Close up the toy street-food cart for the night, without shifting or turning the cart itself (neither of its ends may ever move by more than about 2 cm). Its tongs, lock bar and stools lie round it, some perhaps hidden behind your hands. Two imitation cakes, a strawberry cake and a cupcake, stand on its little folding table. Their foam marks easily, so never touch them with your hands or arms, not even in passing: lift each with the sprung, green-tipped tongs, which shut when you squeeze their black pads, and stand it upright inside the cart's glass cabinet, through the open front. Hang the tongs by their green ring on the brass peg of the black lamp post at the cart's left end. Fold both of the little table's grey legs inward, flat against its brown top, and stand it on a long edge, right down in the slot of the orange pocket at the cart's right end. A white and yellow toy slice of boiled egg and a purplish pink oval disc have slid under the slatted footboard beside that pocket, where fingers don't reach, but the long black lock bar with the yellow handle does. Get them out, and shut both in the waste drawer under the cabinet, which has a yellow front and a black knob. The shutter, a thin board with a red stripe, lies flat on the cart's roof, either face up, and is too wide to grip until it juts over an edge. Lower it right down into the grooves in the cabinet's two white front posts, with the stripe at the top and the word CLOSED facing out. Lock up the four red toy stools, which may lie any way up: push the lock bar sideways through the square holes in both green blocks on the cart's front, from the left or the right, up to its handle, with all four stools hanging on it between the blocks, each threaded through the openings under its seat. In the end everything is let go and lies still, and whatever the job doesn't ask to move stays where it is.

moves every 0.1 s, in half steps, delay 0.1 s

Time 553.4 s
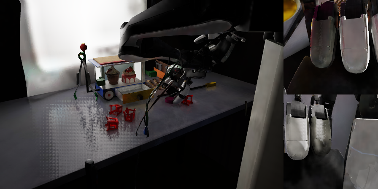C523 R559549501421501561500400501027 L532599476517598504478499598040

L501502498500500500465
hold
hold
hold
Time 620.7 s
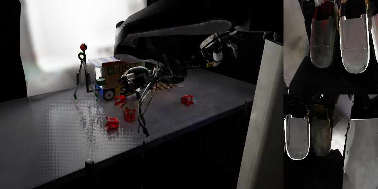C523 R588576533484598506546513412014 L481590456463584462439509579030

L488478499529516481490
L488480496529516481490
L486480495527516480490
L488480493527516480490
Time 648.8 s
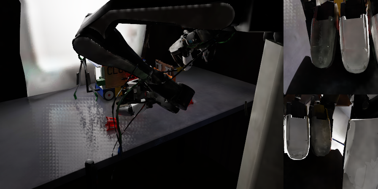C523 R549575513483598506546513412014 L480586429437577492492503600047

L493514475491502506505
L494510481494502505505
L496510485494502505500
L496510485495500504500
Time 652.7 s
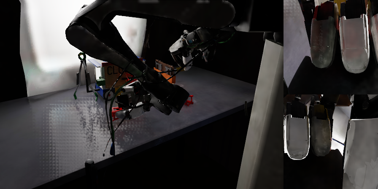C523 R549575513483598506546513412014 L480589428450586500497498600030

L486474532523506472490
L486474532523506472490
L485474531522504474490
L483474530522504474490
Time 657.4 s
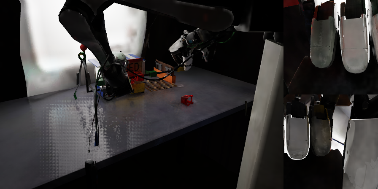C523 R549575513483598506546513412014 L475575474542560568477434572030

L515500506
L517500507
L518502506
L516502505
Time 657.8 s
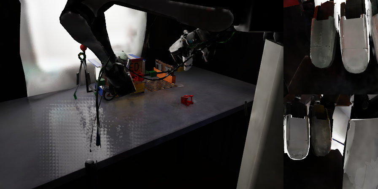C523 R549575513483598506546513412014 L477575475541560568476434572030

L518500506
L517500507
L515500506
L515502506
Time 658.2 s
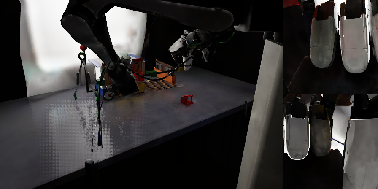C523 R549575513483598506546513412014 L480575476541560568476434572030

L518500506
L516500505
L514500505
L506500502
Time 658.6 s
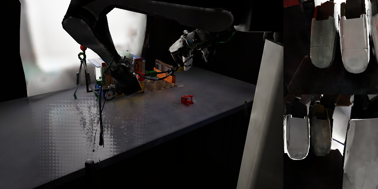C523 R549575513483598506546513412014 L482575477542560568476434572030

L504500501
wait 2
L512500504
L520500510
L521502505500502497509
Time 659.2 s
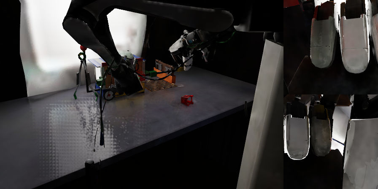C523 R549575513483598506546513412014 L482576478541560568476435572030

L517502500
L511504495500502500522
L506504495500500500522
L505504496500500500514
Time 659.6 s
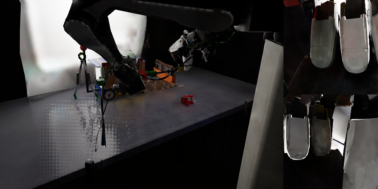C523 R549575513483598506546513412014 L485576478542560568476435572033

L502504497500500500509
L504484491500500500507
L505462486500500500506
L508448469500502500505
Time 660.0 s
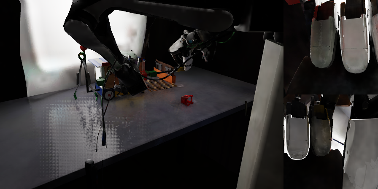C523 R549575513483598506546513412014 L487575477543560568476435572040

L505442456
L512454449500500507500
L521468451499500512500
L536492467496506522505
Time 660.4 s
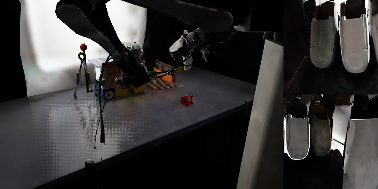C523 R549575513483598506546513412014 L489566470541561568478434572041

L546508482494510532505
L555520493492512534505
L563528499492514531505
L569532501492516531506
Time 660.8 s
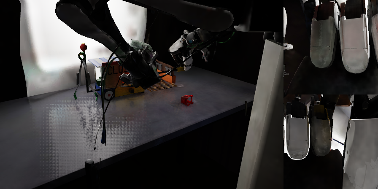C523 R549575513483598506546513412014 L496566467528572564498434575042

L570532502492514531505
L570532502492514531505
L572532500492516531505
L572532500492516531506
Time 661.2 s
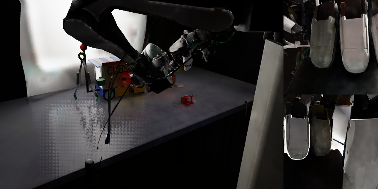C523 R549575513483598506546513412014 L506571468513580559521440577043

L569534501491514533505
L570532502491514533506
L570532502492514531505
L570532502492514531505
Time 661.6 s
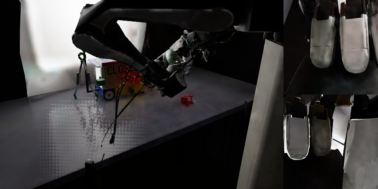C523 R549575513483598506546513412014 L517575468495584554542452577044

L569534501492514531505
L569534501492514531506
L569534501491514533505
L569534501491514533505
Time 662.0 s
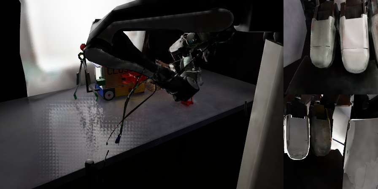C523 R549575513483598506546513412014 L527579469477583552558469575045

L572532500492514531505
L567530500492512528506
L558528498492510524505
L548522498494510518505
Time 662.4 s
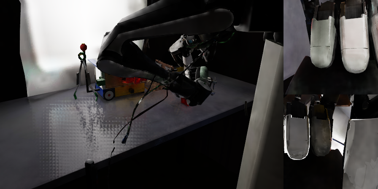C523 R549575513483598506546513412014 L538584469461577550569488572047

L530514500496506509505
L523514499497504508505
L518512499497504510505
L520512500497504510505
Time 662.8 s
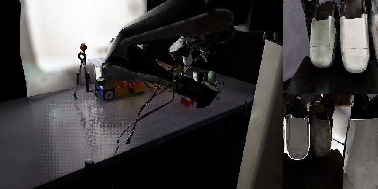C523 R549575513483598506546513412014 L543586470456575550572496569047

L518512499497504510500
L518512499497502510500
L518512499497502508500
L517510497497502508500
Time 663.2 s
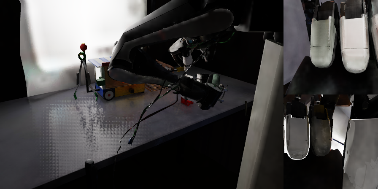C523 R549575513483598506546513412014 L546588470451572550574503568048

L511506498
L506506499
L500504500
L498504499
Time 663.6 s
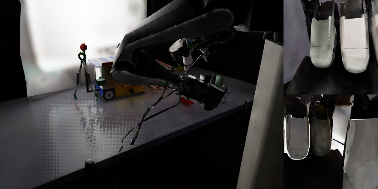C523 R549575513483598506546513412014 L548588470450571550574505567048

L498504499
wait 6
L500512500500504500500
L500522500500506500500
L498528499499506502500
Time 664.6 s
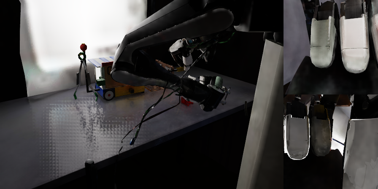C523 R549575513483598506546513412014 L548590470451571551575505566048

L496520499
L498514499
L500512500
L500516500
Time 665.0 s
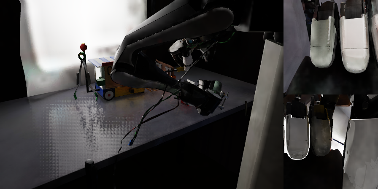C523 R549575513483598506546513412014 L548593470451571551576506565048

L500518500
L500518500
L500514500
L501506498500502500460
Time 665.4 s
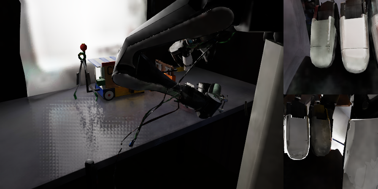C523 R549575513483598506546513412014 L548596470451571551576506565048

L503502500500502500460
L500500500500500500461
L500500500500500500470
L500498500500500500470
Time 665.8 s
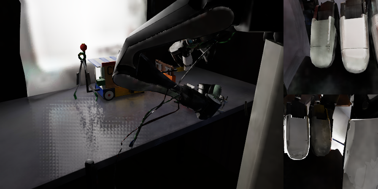C523 R549575513483598506546513412014 L548597470452571552577506564035

L500498500500500500470
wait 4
L497474500
L496448499
L480442500502494487490
L463450500506488475490
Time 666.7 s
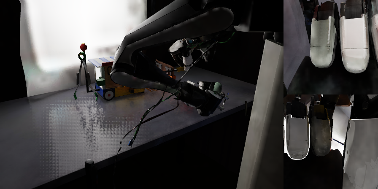C523 R549575513483598506546513412014 L548593469453572550576505564035

L439466495506480472490
L427478491504478471490
L424480492505478469490
L422480492505478469490
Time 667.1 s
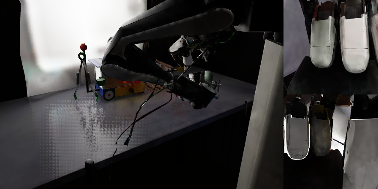C523 R549575513483598506546513412014 L539587468465581547567487573035

L421482489505478469490
L421482489505478469490
L421482489505478469490
L419482488504476471490
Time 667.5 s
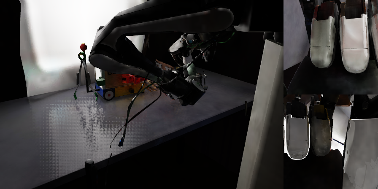C523 R549575513483598506546513412014 L527585466480587545551470580035

L419480488504476471490
L421480489505478469490
L420480491505478469490
L418480490504478471490
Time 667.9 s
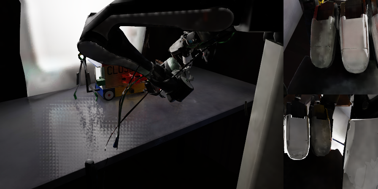C523 R549575513483598506546513412014 L515583464496589546530458585035

L419478488504476471490
L420476491504476471490
L420474491505478469490
L420474491505478469490
